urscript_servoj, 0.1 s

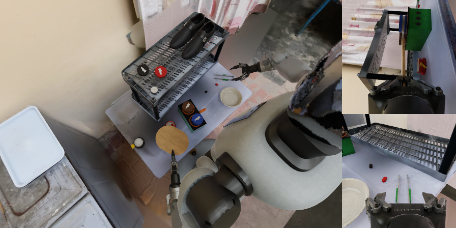R joints -69 42 24 42 23 28 -66, 359 -488 50, 55 60 -58, 74 -68 0, 86. L joints 105 -61 -3 -66 79 -3 -70, 186 165 88, 84 -55 3, -1 -7 -100, 6. Camera 88 256 1091, 27 -21 -94, -62 -79 0
servoj([-1.2100, 0.7281, 0.4193, 0.7312, 0.4046, 0.4826, -1.1459]) # right
rq_move(39) # right
servoj([1.8286, -1.0660, -0.0458, -1.1532, 1.3808, -0.0569, -1.2182]) # left
rq_move(240) # left

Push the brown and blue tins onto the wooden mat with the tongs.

rq_move(40) # right
servoj([1.6106, -0.9973, 0.0198, -1.0551, 1.5168, -0.2332, -1.2044]) # left
rq_move(255) # left
